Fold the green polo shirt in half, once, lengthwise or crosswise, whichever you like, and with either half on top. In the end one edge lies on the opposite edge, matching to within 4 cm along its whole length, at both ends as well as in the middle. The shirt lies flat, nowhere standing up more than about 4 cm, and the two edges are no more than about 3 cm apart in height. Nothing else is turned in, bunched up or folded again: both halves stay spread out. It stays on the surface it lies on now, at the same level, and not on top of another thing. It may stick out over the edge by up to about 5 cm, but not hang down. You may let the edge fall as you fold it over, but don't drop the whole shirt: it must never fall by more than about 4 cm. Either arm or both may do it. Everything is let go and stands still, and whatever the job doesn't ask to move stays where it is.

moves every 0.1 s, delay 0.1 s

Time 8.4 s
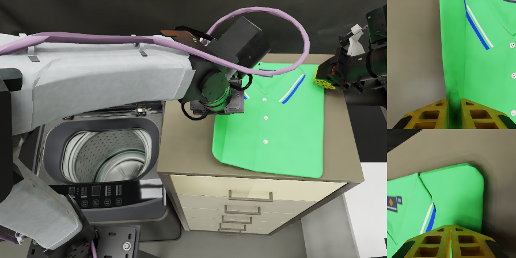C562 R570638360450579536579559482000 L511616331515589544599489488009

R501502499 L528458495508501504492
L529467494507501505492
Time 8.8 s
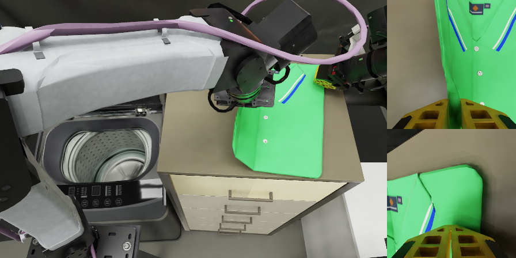C562 R570638360449578536579559483000 L523608329515587547598493482009

L535478494505501504492
L536482493505501503492
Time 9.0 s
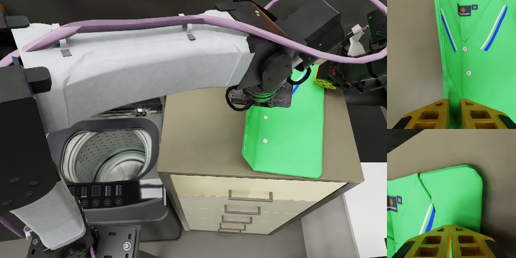C562 R570638360449578536579559483000 L530606328514587547598495479009

L537488494505501503492
L536492494504501503492
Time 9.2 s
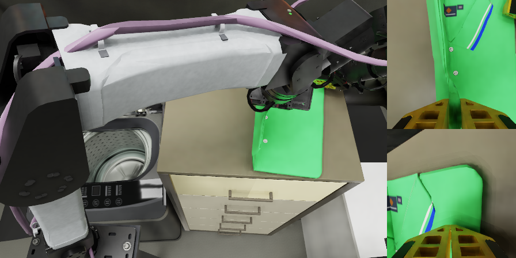C562 R570638360449578536579559482000 L537606327514587547597497477009

L534494495504501503492
L533499496503501503492
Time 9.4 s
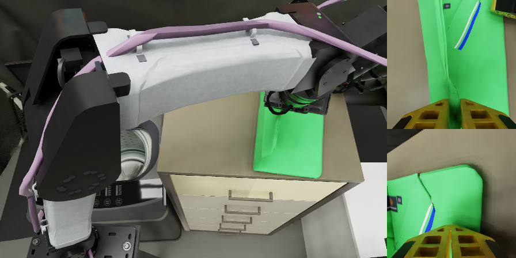C562 R570638360449578536579559482000 L543608325513588546596499474009

L532504496503501502492
L525503498503500501492
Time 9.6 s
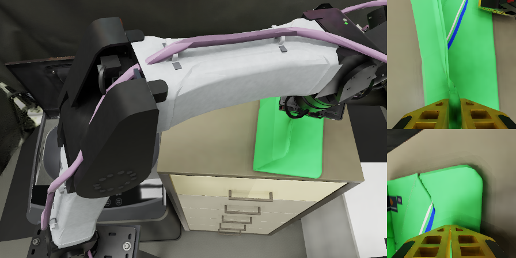C562 R570638360449578536579559483000 L549610324513588545596500471009

R507490497 L522510499502500501492
R514479496 L520514499501500501492
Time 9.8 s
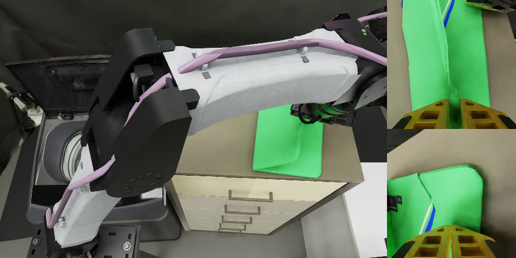C562 R570638360449578536579559483000 L554613323513589544595501469009

R527475493 L518516499
R537471492 L515515499500500500492
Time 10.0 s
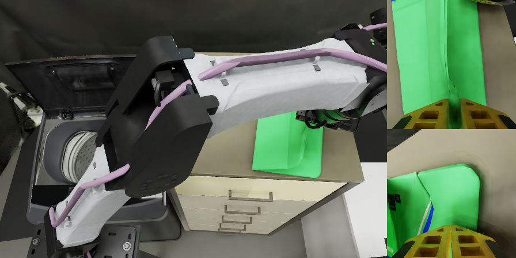C562 R574638358450580533579558479000 L556619323511590543595504469009

R538469494503499500500 L514508500
R525472495504497500500 L514498500501500496492
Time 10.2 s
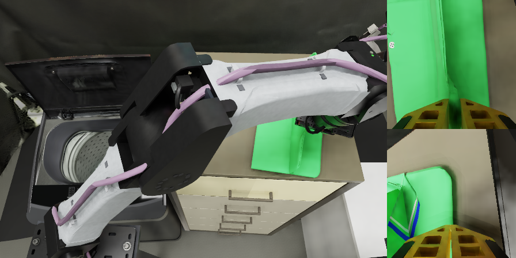C562 R582635358452581534579557477000 L557623323510590542595504468009

R518475495504496501500 L511500499500500497492
R515477495504496501500 L509501499
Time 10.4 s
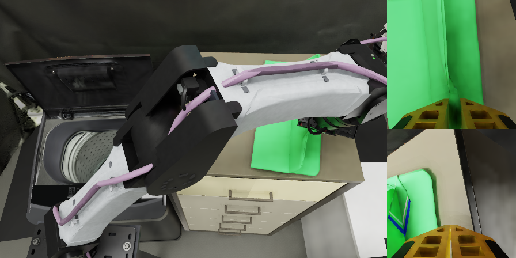C562 R587634357452581533579556477000 L558624323511590542595503468009

R514476497505496502500 L507501499
R514475499505497502500 L506501499500500499492
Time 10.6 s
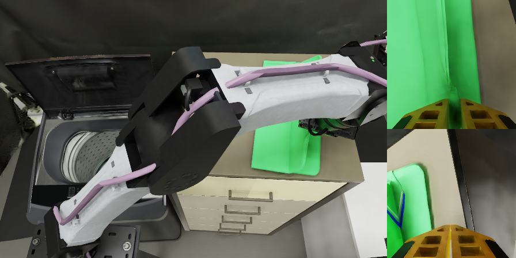C562 R589634355452581532580556477000 L559625323511590541595503468009

R510475501506497502500 L505499499
R506476502506497501500 L504499499
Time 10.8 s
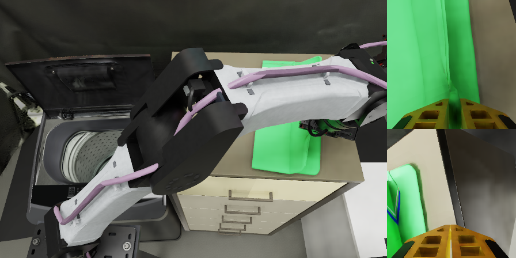C562 R592633354452582532579556477000 L560626323512590541595502468009

R505475503506497501500 L504499499
R505474505507498501500 L503499499
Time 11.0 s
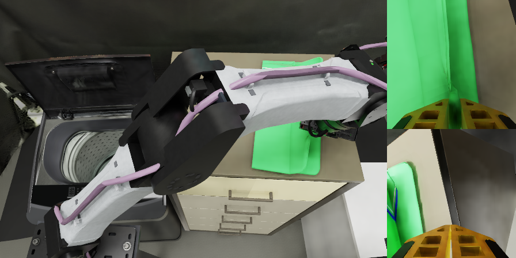C562 R593633353451582531580556477000 L560626323512591541595502467009

R506474506507498502500 L503500499
R506473507507498502500 L503500499
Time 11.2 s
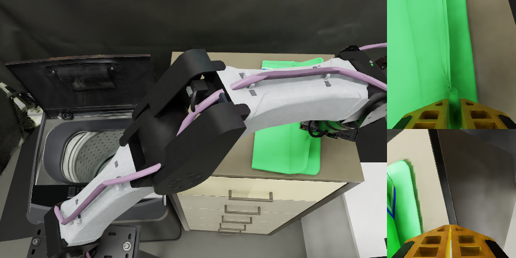C562 R595633353451582531580556477000 L560627323512591541595502467009

R503474507507498501500 L503500499
R500474509507498501500 L502499499
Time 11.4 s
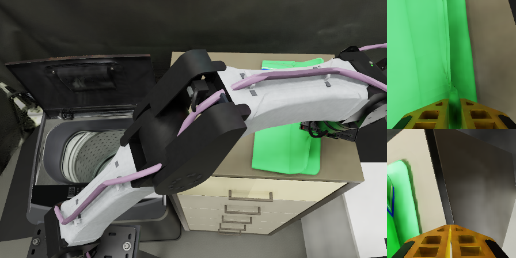C562 R596633352451582530579556476000 L560627323512591541595502467009

R498474510508498501500 L502498499
R498474511508498501500 L501498499
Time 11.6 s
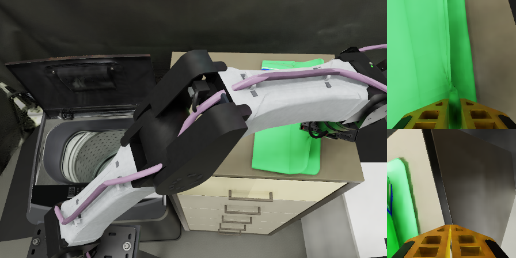C562 R596633352451582529580556477000 L560627323512591541595502467009

R498474512509499501500 L501498499
R498474512508499501500 L501498499
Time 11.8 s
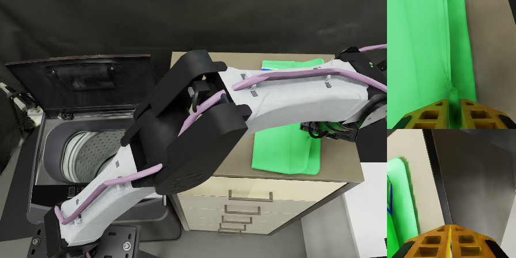C562 R596632352451582530580556477000 L561627323512591541594502467009

R499477512508499501500 L501498499
R499485508505499501500 L501498499
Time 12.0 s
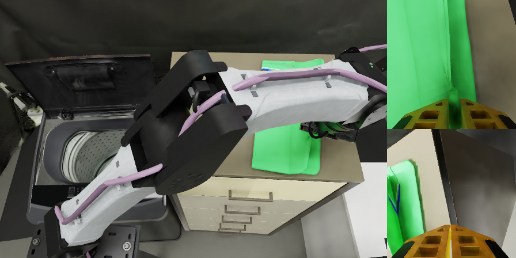C562 R596628354450580534579558481000 L561628323512590541594502467009

R499496502 L501497500
L501497500
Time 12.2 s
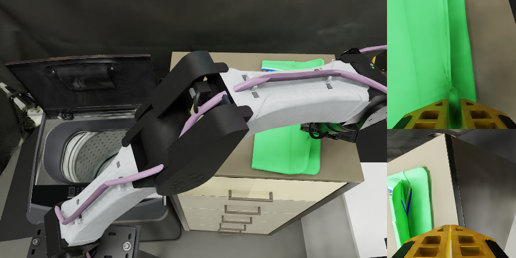C562 R596626355450579535579559482000 L561628323512590541595502468009

R500502499 L501497500
R500502499 L501497500
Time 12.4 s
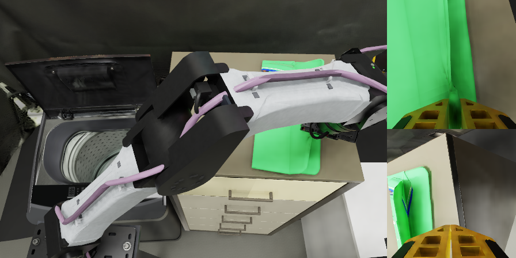C562 R596626355449579535579559482000 L561628323512590541595502468009

R500502499 L501497500
R500502499 L501498500
R500502499
R500502499
R500502499
R500502499
R500502499
R500502499 L500499500500501500522
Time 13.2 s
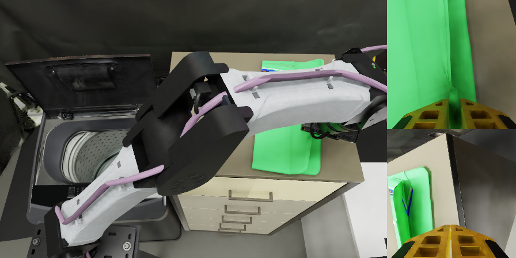C562 R596626355449579535579559482000 L561627323512590541595502468009

R500502499 L500499500500501500522
R500502499 L500499500500501500517
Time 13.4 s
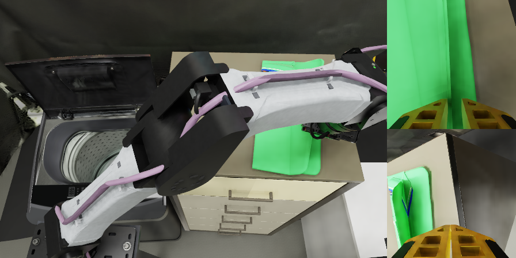C562 R596626355449579535579559482000 L561627323512590541595502468028

R500502499
R500502499
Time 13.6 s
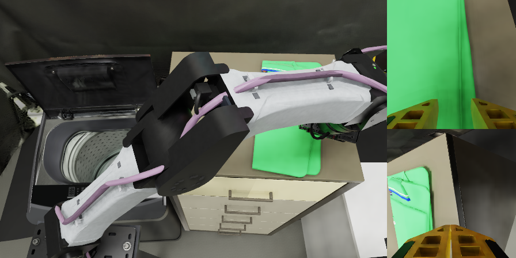C562 R596626355449579535579559482000 L561627323512590541595502468029

R500502499
R500502500500500500540 L497484502500500499540
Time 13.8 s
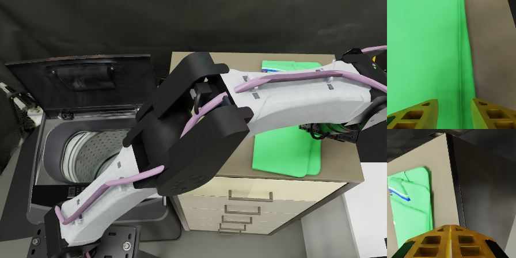C562 R596626355449579535579559482000 L561627323512590541595502468029

R500502499500500500540 L495469503500500499540
R500502499500500500540 L493460504500500499540
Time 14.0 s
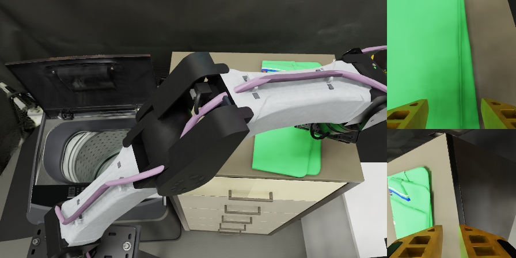C562 R596626355449579535579559482039 L561626323511590541595503468067

R500502499500500500540 L487451506500500499527
R500502500500500500540 L479449506499500500517
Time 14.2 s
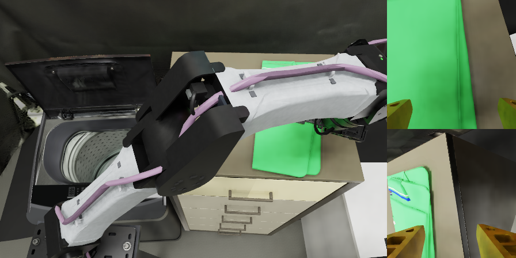C562 R596626355449579535579559482065 L561621323513590542594502467089

R500501500500500500529 L475450508499500500505
R500500501500500500512 L470448511
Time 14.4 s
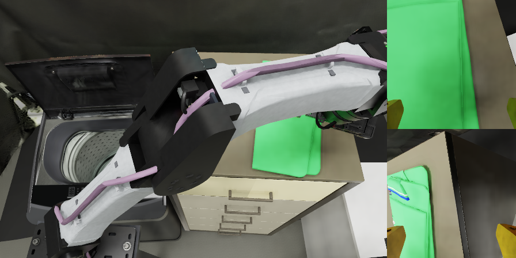C562 R596626355449579535579559482089 L559615324512590541594503467093

R500500501500500500505 L467450512
R501500501 L468454511
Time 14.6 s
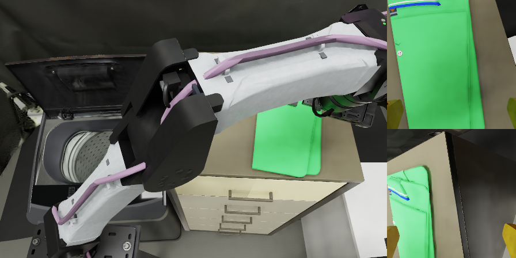C562 R596626355449579535579559482093 L555609326512590542594503467093

L466459511
L464464510
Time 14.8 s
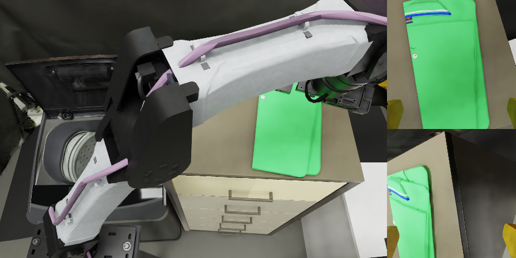C562 R596626355449579535579559482094 L551602328513590542595502468093

L465468509
L472477505
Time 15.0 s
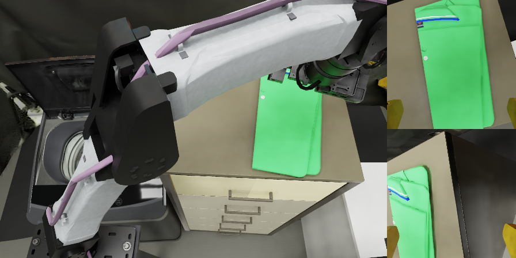C562 R596626355449579535579559482094 L546598331513590542595502468093

L476481503
L478486502
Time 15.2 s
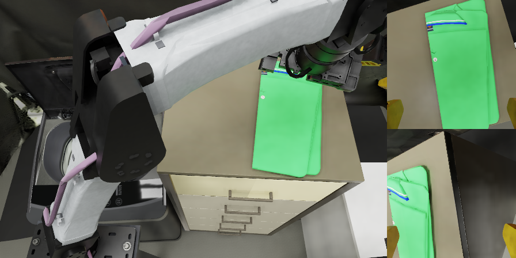C562 R596627355449579535579559482094 L544594332513590542595502468093

L478487502
L479486503
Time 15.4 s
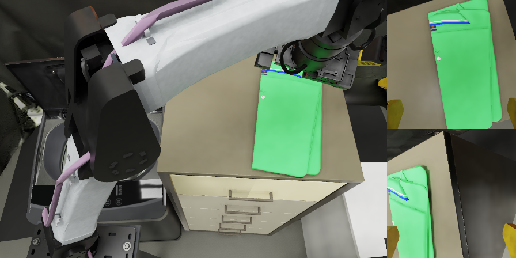C562 R596627355449579535579559482094 L541594332512590541594503467093

L482485503
L484486501
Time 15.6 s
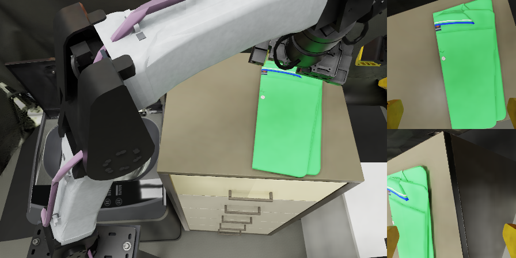C562 R596627355449579535579559482094 L539592333512590542594502467093

L485488501
L485488500
